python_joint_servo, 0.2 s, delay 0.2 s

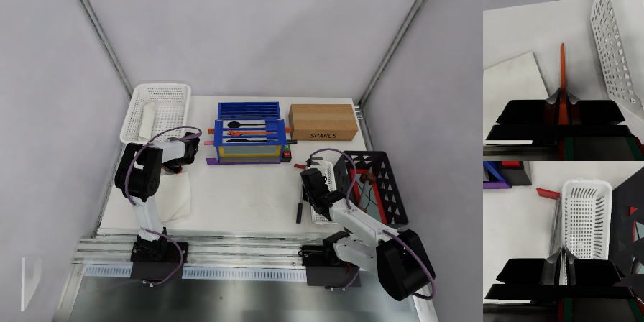R joints 26 60 23 -14 25 18, 241 -255 46, 70 -12 -71, -5 -99 12, 7. L joints -14 112 63 -42 -53 -93, 344 342 19, 18 77 -61, 98 -19 5, 9. Camera -171 2 960, 51 2 -86, 3 -100 0
right.servo_j([0.459, 1.053, 0.399, -0.250, 0.431, 0.309])
right.gripper.move(0.007)
left.servo_j([-0.236, 1.948, 1.103, -0.732, -0.931, -1.628])
left.gripper.move(0.009)

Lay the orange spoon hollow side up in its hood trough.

right.gripper.move(0.000)
left.servo_j([-0.278, 1.824, 1.121, -0.926, -0.903, -1.699])
left.gripper.move(0.000)
